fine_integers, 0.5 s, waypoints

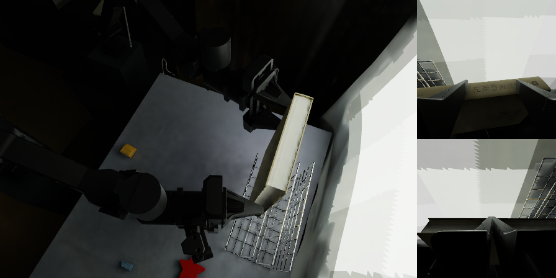R 641 -136 258, 92 39 0, 0 -1 -100, 0. L 633 45 279, 95 -29 12, -13 -2 99, 72. Camera 600 -242 702, -18 39 -90, 91 41 0
64082,-13613,25755,-13764,9047,-9186,0,63310,4509,27947,12686,8821,10759,7214

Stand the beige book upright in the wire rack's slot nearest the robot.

64110,-12921,22613,-13859,8838,-8973,0,63164,4059,24671,12669,8911,10697,7201
